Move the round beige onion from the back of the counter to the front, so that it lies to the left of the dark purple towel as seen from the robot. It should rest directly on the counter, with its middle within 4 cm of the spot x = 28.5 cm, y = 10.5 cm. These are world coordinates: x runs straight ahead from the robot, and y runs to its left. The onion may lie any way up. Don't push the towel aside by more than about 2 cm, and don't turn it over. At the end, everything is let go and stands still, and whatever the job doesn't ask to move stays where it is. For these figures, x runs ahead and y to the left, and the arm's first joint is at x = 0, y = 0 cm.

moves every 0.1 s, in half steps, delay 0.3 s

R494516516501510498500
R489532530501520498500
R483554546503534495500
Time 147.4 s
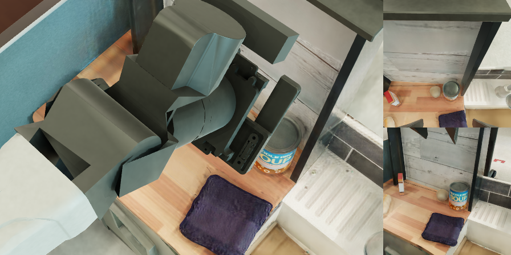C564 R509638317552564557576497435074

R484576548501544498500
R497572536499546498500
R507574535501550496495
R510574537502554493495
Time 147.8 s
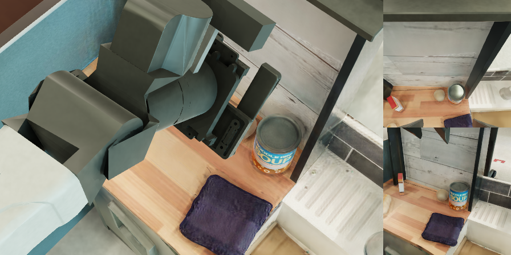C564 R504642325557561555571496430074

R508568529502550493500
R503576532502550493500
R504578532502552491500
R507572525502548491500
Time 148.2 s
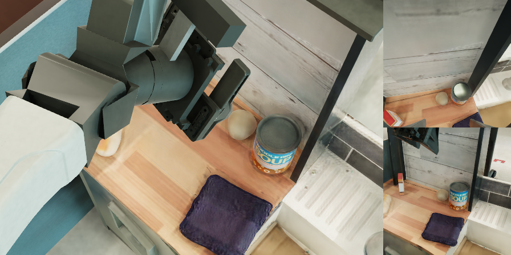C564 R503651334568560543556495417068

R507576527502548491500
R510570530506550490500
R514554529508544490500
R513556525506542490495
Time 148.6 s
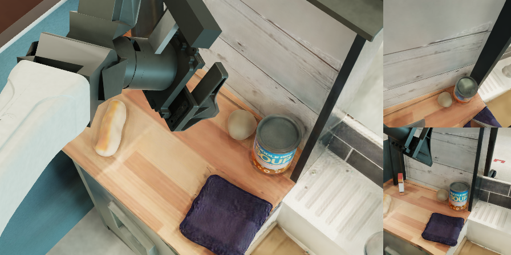C564 R501663340576559527539493408068

R516554512504538491495
R516552506502536491500
R513552501498532492500
R508538492495524495500
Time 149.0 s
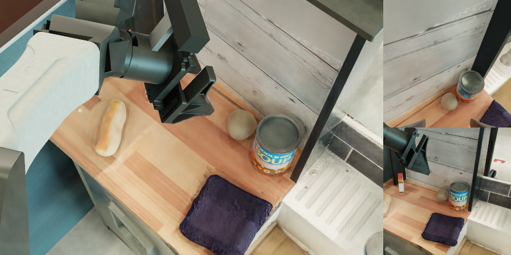C564 R503671347583555515520496402060

R508534490495518495500
R508530485493516496500
R511532487493514496500
R511534487491514496500
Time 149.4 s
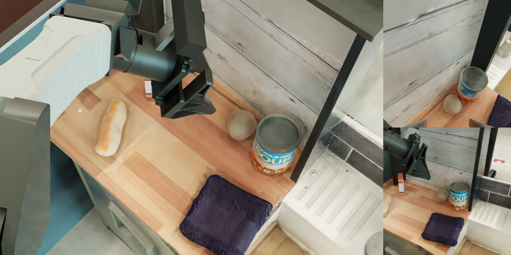C564 R505676350585553506508498400063

R510534485491514498500
R508532485491512498500
R508532485491512498500
R508528483491510496500
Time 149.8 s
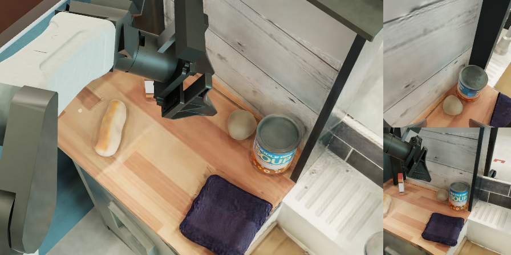C564 R506679351586552502502499400063

R505524482489508497500
R505520482489506499500
R504516482489504499500
R504516484489502499500
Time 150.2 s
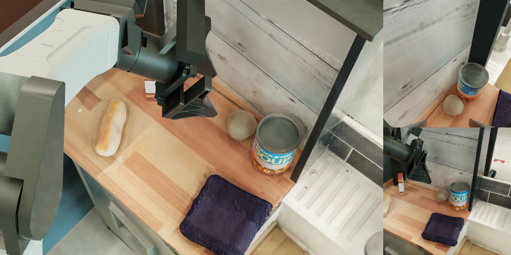C564 R507681351586551499499500400063

R504518482489502499500
R504516484489502499500
R503514487492502500500
R501508489
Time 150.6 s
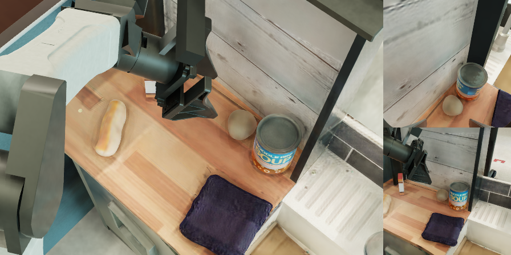C564 R507681351586551498498499400063

R501502496
R501500498
hold
hold
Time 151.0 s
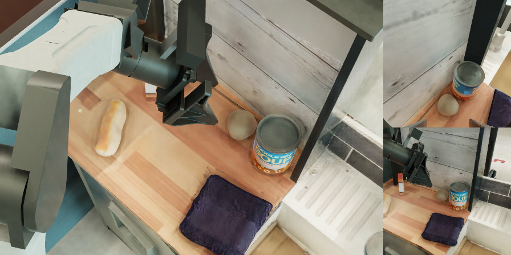C564 R507683349586551495497495400063

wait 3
R523516500
R547534498
R545534498
R538548502
R522552513501494502500
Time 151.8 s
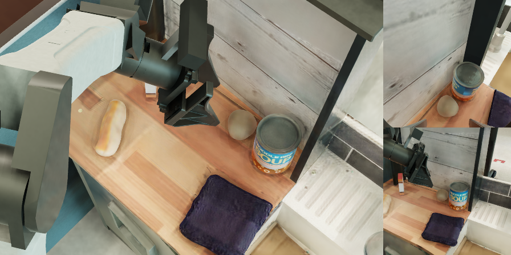C564 R510684348586550494496496400063

R517556516501492504500
R512554515501492504500
R509540512501494504500
R507532511503494503500
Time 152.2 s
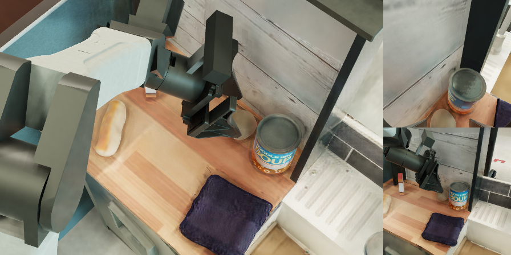C564 R516691347587549492494495400063

R503530512503494503500
R501532510501494504500
R500534508500494506500
R500532506500494506500
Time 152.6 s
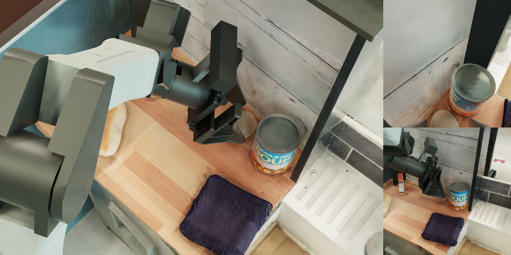C564 R518695347587549493495495400063

R500530506500494506500
R498530507499494504500
R496526507499494504500
R493522506500496506500
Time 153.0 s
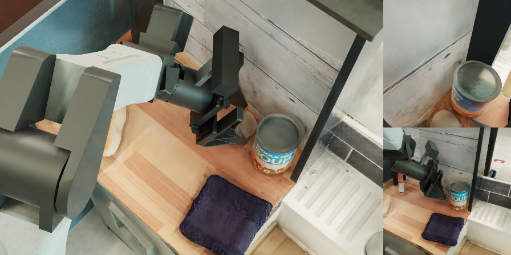C564 R519698347587549493495496400063

R493518504500496506500
R493514506500496506500
R493514506500496506500
R493514506499496504500
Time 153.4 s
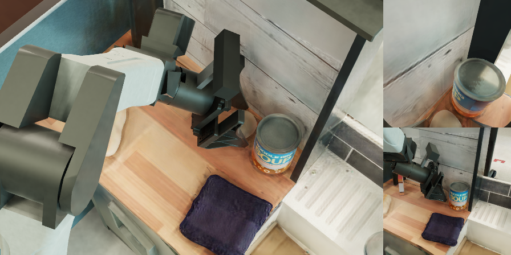C564 R520699347587549494495495400063

R495512505
R497508505
R499502504
hold
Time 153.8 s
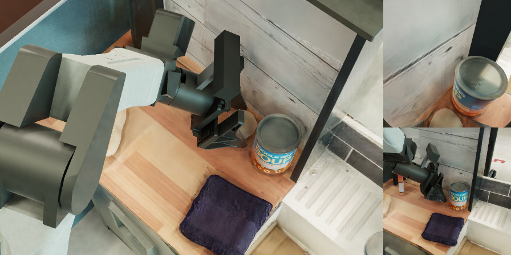C564 R519701347586550494496495400063

hold
hold
hold
hold
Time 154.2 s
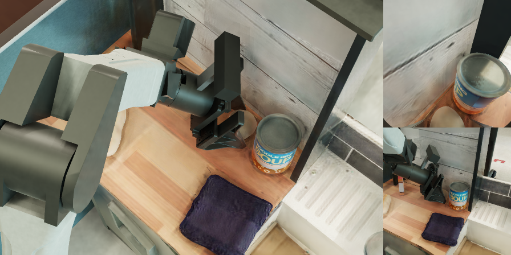C564 R519701348586551495497495400063

R500498500500500500460
R500498500500500500460
R500498500500500500460
R500498500500500500460
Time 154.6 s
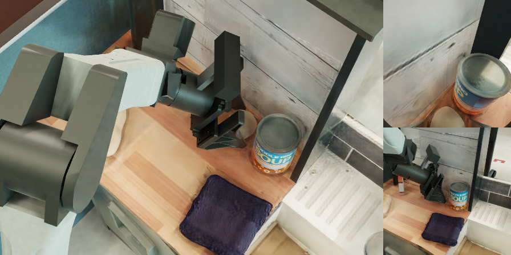C564 R519701348586551495497495400051

R500498500500500500460
R500498500500500500460
R495478497
R493456496
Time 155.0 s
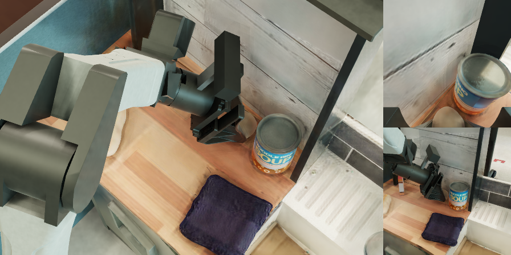C564 R519701348586551495497495400041

R475436484
R460418474
R466426480
R475450484
R490480484
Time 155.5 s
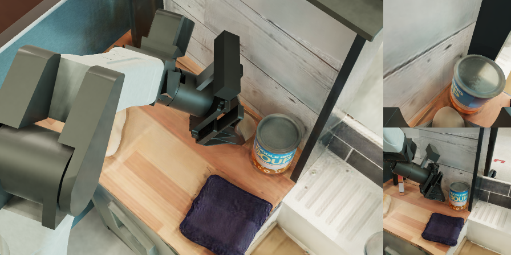C564 R517697346586551494497493400041

R495494481
R496494485
R499492488
R502488493
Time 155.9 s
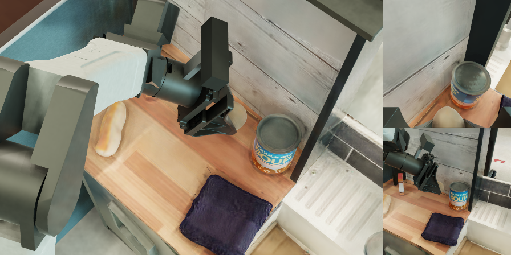C564 R514691346586552496498495400041

R503488497
R502486501
R503490503
R501494504
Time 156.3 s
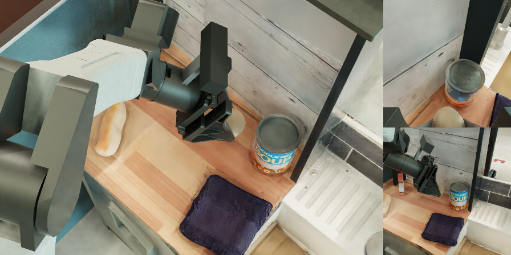C564 R513692344586551494497493400041

hold
hold
hold
R476500488502488499490
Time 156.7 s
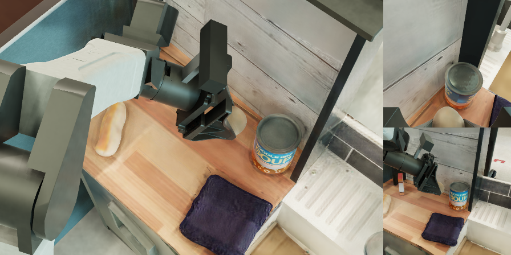C564 R514690344586551494497494400041

R452498476502476499490
R428498464500466500490
R421494478504460501490
R428494495509460502490
R428504493507460504490
R427510491507460504490
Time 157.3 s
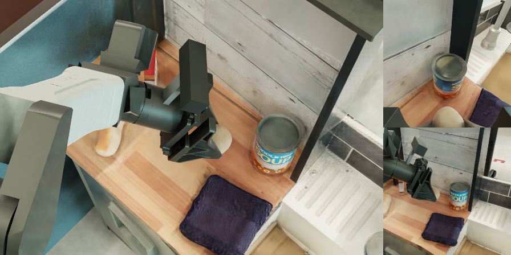C564 R505690335587550503508492401041

R427516489505460505490
R433524491503462505490
R444526499505466503490
R454528504505470503490
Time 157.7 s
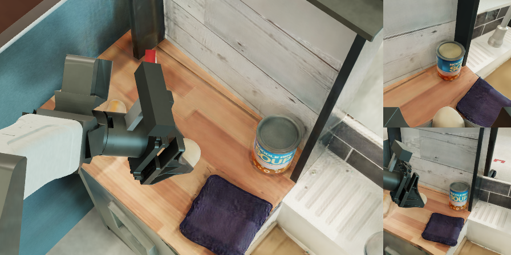C564 R493691328584550519526493404041

R460524507505474503490
R470516512505480505490
R478512516507486504490
R482514517505490505490
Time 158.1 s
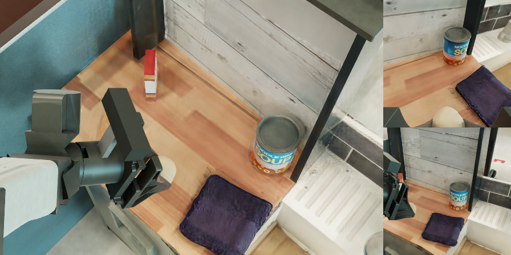C564 R486695324581550530539492408041

R483520513503492503490
R484526509501494504490
R486528504499494504490
R488532501499496504490
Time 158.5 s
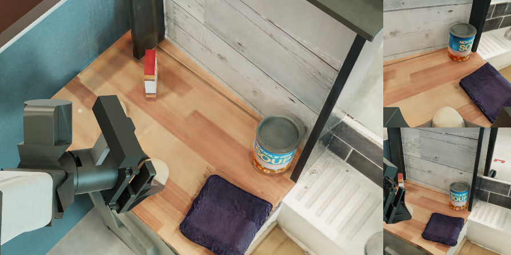C564 R484696325580549535542495409041

R490532503
R491528505
R491522506
R491516506
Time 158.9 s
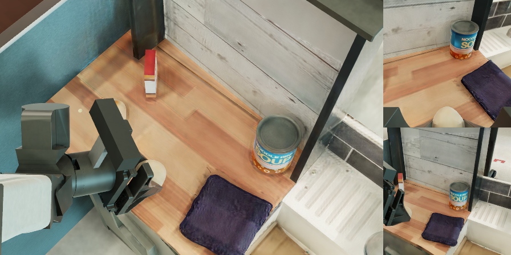C564 R483698325579549535543495410041

R491514506
R493516504
R493516504497496503490
R493514504497496503490
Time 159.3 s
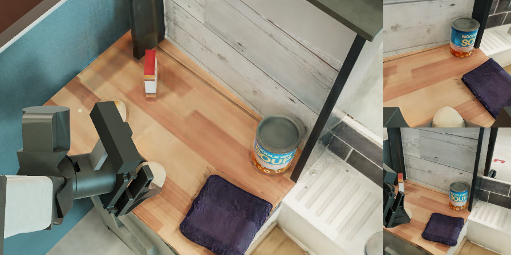C564 R483699325579549536543496410041

R495510503
R495504503
hold
hold
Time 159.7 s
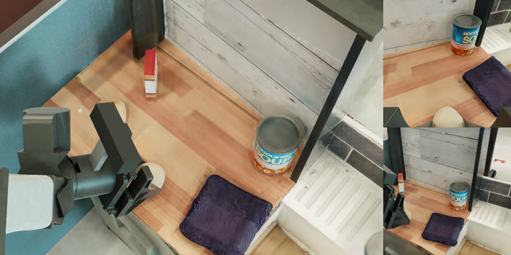C564 R483701325579551536544495410041

hold
hold
hold
R502500499500500500524
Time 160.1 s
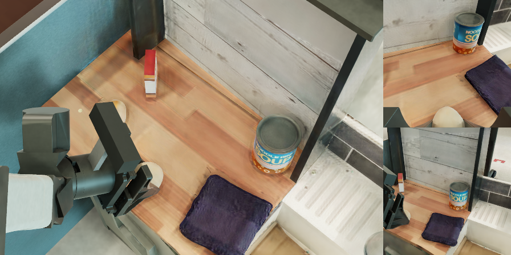C564 R482701325578551537545496411041

R502500499500500500524
R502500499500500500524
R502500499500500500506
hold
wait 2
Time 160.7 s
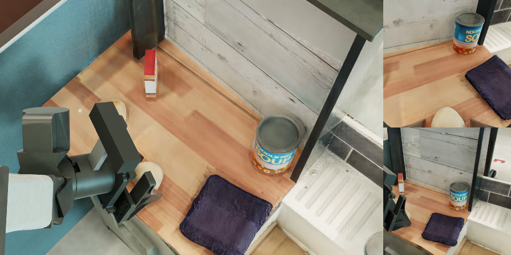C564 R482701325578551537545496411065

R478478487
R456456477
R448418470
R458390468501506498500
R484414471499510496500
R502454468492512494500
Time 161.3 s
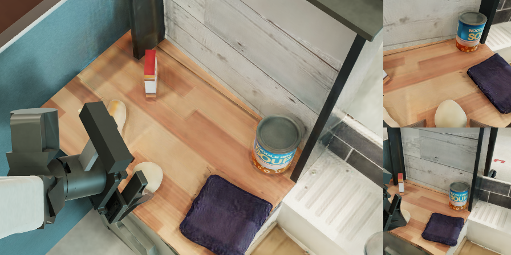C564 R475697324575552541549497413065

R511494464486510493500
R512504468486508493500
R510496483492506494500
R508492492497506495500
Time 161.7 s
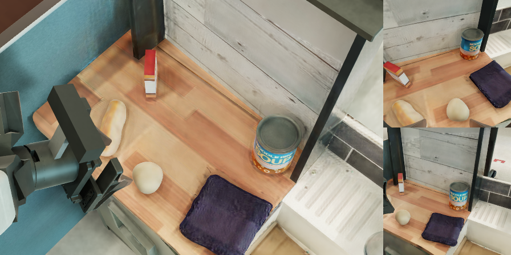C564 R472686323576551540547499412065

R507492496
R502492501
R501492504
R499496504
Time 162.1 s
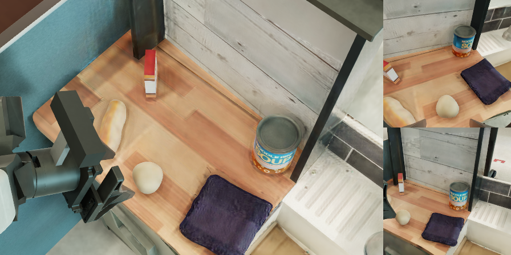C564 R473686321578552536545495411065

R499498504
hold
hold
hold
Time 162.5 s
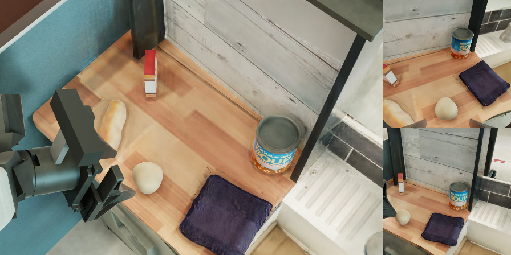C564 R474686321578551536544495410065

hold
hold
hold
hold
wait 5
